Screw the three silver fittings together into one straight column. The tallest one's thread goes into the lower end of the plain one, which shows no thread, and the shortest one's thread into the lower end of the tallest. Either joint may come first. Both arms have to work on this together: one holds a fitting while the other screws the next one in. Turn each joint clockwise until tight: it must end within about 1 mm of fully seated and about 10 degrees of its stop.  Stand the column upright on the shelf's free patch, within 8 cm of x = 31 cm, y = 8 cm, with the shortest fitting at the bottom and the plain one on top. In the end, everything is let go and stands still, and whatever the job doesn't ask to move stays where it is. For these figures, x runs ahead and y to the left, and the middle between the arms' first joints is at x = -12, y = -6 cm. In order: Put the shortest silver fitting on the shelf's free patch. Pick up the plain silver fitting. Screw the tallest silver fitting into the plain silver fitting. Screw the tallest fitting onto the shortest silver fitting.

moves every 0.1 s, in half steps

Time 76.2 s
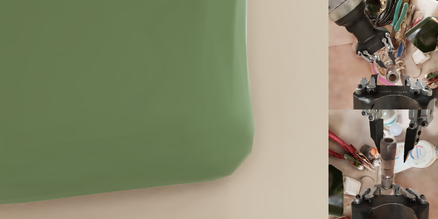C576 R476753315419550471447415501026e603731398 L490744305436545562515587453049e567669182

L523490483
L542478463
Re522508473 L541474457
Re526508468 L541472459500508500500
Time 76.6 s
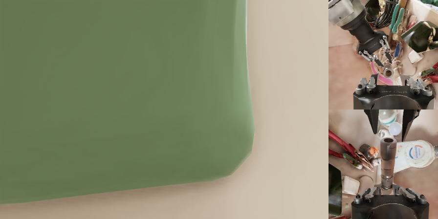C576 R476753316418550471448415501026e605732396 L498741298438546563515587452049e578663177

L543472455500514500500
L535476452500512500500
R502502476493496490490 L533478452500512500500
R507508454487492481490e485516457 L535478446500514502500
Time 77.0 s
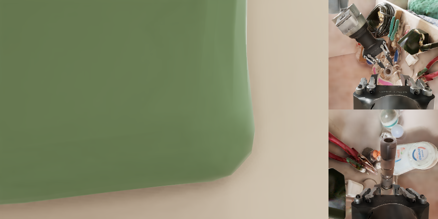C576 R477754312422554468443418503026e604733393 L507736289445546570510587451049e594655174

R501504454487492483490e481516459 L532482446500512502500
R505512456485494479490 L530486442500512500500
R507514454485494477490 L530484440500514502500
R507512456487494481490 L522486441500512502500
